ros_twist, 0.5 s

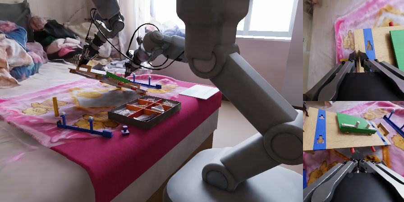R 435 64 163, 71 -13 -69, -26 -96 -10, 0. L 625 202 220, 49 39 -78, 2 -90 -44, 9. Camera -461 948 466, 59 -73 -33, -78 -63 0

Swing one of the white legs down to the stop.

right_twist: {linear: {x: 0.034, y: 0.019, z: -0.089}, angular: {x: 0.11, y: 0.02, z: 0.11}}
right_gripper: {position: 0.000}
left_twist: {linear: {x: -0.001, y: 0.000, z: 0.000}, angular: {x: 0.00, y: 0.00, z: 0.00}}
left_gripper: {position: 0.000}
